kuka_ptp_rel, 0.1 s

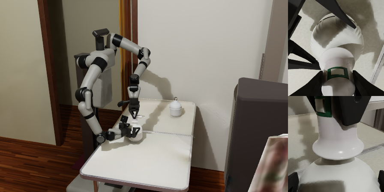R joints -8 58 -61 -71 48 -66 -48, 301 -163 104, 34 94 -3, 94 -34 1, 89. L joints -70 2 -93 -96 -19 17 -66, 304 -151 178, 3 -1 -100, -29 96 -1, 32. Camera 922 -1650 914, -32 88 -34, 94 35 0

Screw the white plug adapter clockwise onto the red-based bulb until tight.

R: PTP_REL {A1 -0.13, A2 0.04, A3 -0.15, A4 0.00, A5 -0.36, A6 0.22, A7 -0.07}
R: GRIP(83.8)
L: PTP_REL {A1 -0.49, A2 -0.23, A3 0.00, A4 1.30, A5 -1.40, A6 -5.42, A7 0.21}
L: GRIP(21.4)
